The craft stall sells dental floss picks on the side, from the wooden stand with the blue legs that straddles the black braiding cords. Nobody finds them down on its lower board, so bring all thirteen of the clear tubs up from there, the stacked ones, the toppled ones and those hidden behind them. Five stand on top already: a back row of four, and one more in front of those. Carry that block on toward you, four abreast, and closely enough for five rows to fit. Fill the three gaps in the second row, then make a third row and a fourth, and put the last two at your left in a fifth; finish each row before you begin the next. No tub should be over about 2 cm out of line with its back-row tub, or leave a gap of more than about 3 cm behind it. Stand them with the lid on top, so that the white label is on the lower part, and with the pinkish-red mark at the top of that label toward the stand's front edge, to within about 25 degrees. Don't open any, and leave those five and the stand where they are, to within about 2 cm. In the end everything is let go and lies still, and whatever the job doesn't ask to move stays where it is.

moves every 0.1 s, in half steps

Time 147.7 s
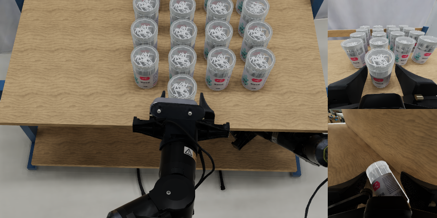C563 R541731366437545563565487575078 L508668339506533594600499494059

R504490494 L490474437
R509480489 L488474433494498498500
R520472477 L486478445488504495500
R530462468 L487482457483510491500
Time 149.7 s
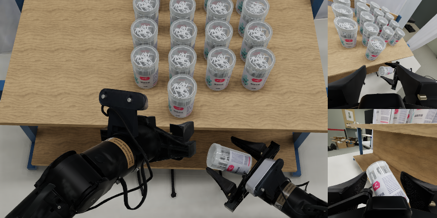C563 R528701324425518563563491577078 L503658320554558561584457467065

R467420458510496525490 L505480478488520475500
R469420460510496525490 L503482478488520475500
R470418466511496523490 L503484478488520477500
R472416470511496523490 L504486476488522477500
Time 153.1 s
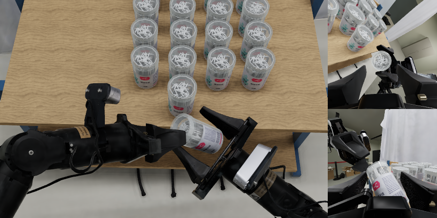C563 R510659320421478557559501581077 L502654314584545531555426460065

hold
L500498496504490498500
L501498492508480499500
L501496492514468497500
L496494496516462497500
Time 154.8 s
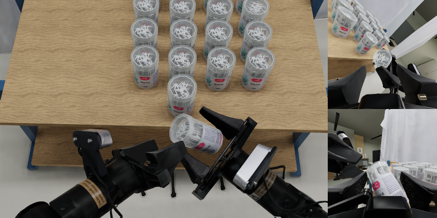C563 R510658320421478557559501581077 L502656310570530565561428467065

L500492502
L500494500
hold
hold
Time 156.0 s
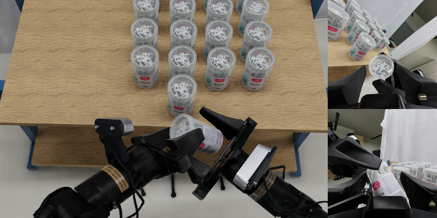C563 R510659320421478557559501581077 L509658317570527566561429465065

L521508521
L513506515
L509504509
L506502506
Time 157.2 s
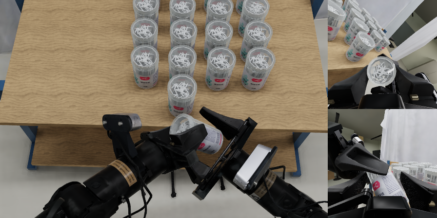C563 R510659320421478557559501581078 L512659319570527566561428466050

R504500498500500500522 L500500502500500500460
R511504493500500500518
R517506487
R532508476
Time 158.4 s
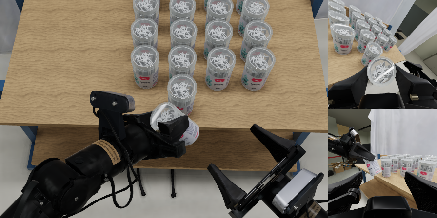C563 R529659312433494574574505567098 L502657323563544564577451458050

R563478514468534476500 L445508514503514552490
R567478511466532474500 L445512520502514554490
R568478509466528474500 L445514520503514552490
R550486503475520480500 L461514513501510538490
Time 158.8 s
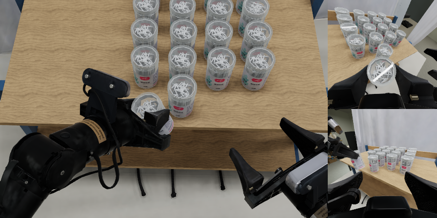C563 R539655315447516583585505553098 L494656327554557561583474451050

R542488499477514482500 L465514512500510534490
R542488501479512483500 L469514512500508530490
R542484501481512483500 L467514514500508530490
R528488498489508489500 L475512508499506522490
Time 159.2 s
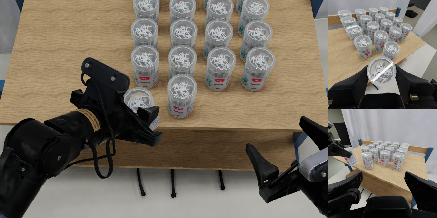C563 R544652314454527584588504547098 L491657329549563560584486447050

R524494500489508489500 L478512507499504518490
R524496502489508489500 L480510505499504516490
R526494504489508489500 L480510505499504516490
R524494504489508489500 L482510505497504516490
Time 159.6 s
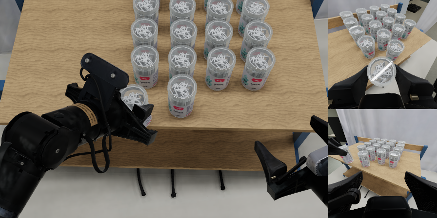C563 R548651314458533584590503544098 L488657330545566560583493445050

R516498501491506491500 L486510503497502514490
R516498501491506491500 L486510503497502512490
R520498503491506491500 L484510503497502512490
R518496503492506493500 L484510501497502512490
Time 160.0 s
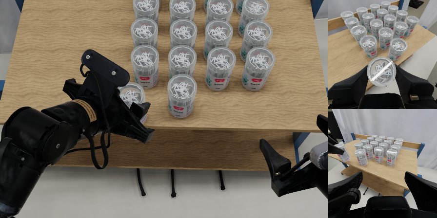C563 R550650315462539584591502541098 L486657332543568560583498444050

R514498501494504494500 L488510499497502510490
R508500501 L490510497496502506490
R506502500 L492508497496500504490
R506500500 L492508497
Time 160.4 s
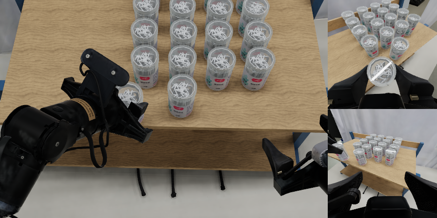C563 R551650315463540584592502540098 L485658332541569559582500443050

R504500500 L496508496
R504500500 L496506498
L496504498
hold
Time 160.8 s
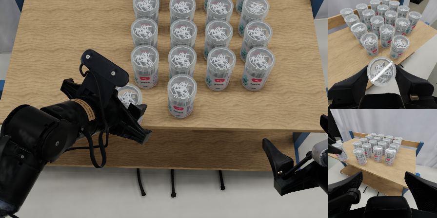C563 R551650315463541583592501540098 L485658331541570558582499443050

hold
hold
hold
hold
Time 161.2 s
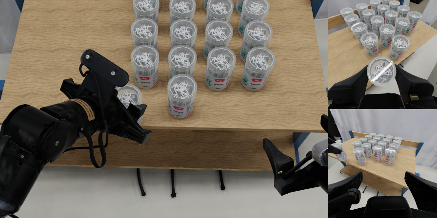C563 R551650315464542583592501540098 L485658331541570558582499443050

hold
L507502511
L515506521
L522512534
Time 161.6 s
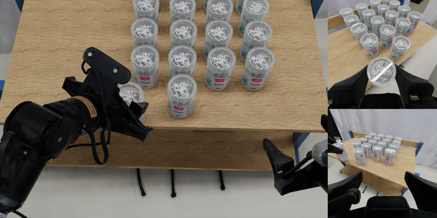C563 R551650315464542583592501540098 L486659333540571558582499443050

L529516542
L527516540
L526512536
L520510523
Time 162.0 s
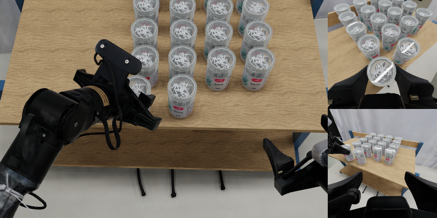C563 R551650315464542583592501540098 L489663339539572557583500444050

L517508517
L513504511
L510504505
L510504503
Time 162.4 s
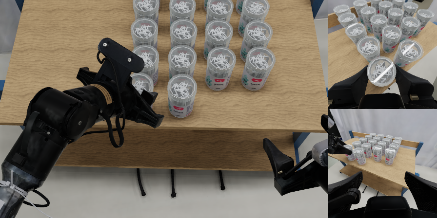C563 R551650315464542583592501540098 L489664340540571558583500444050

L508502503
L508500503
L508500503
L508502501
L504502500
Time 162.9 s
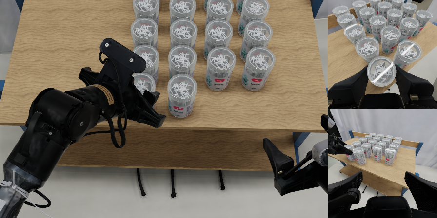C563 R551650315464542583592501540098 L490664341540571558582500443050

L502500500500500500514
L498498498500500500511
L495490492498500500508
L491482487
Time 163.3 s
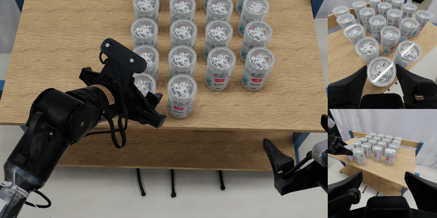C563 R551650315464542583592501540098 L490664341540570558582500443060

L484470477
L478460468
L474452462
L473452460
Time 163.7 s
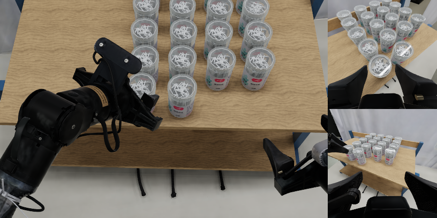C563 R551650315464542583592501540098 L489659337541571558582500443060

L476456468
L482462477
L487474485
L489486491
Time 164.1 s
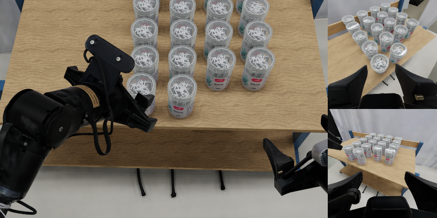C563 R551650315464542583592501540098 L487653334541570558582499443060

L490494493
L490496493
L490496495
L490496495
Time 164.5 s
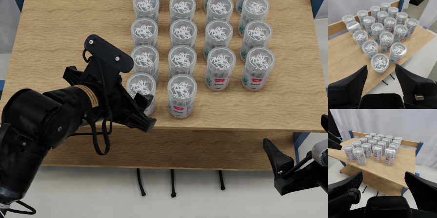C563 R551650315464542583592501540098 L487653334541571558582499443060

L492496495
L496496496
L498496498
hold
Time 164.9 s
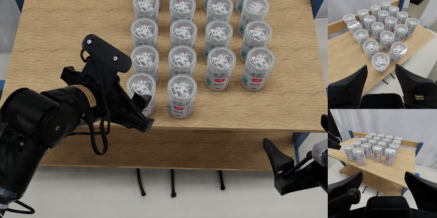C563 R551650315464542583592501540098 L486653333540571558582499443060

hold
hold
hold
hold
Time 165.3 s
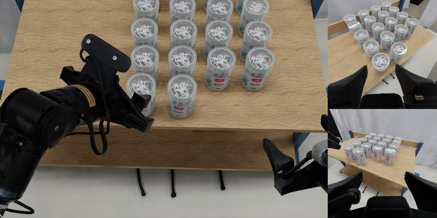C563 R551650315464542583592501540098 L486652333540571558582499443060

hold
hold
hold
hold
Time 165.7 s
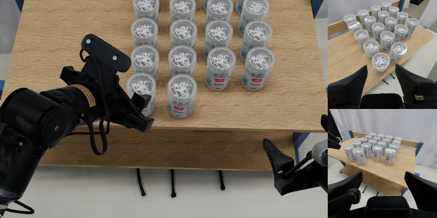C563 R551650315464542583592501540098 L486652333540571558582499443060

hold
hold
hold
hold
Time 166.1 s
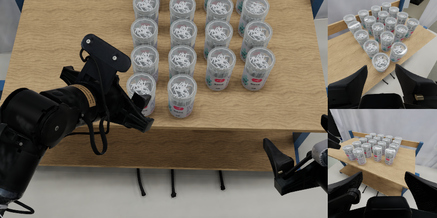C563 R551650315464542583592501540098 L486652333540571558582499443060

done
